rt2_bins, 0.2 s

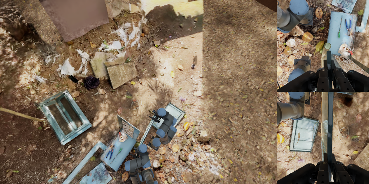R 170 -445 1028, 11 -17 -98, 99 8 10, 8. L 147 -10 904, 8 15 -99, 99 8 9, 8. Camera 129 15 2518, 22 -35 -91, -85 -53 0

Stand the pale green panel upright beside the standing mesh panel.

0 128 133 126 131 130 127 255 129 134 131 131 128 128 255
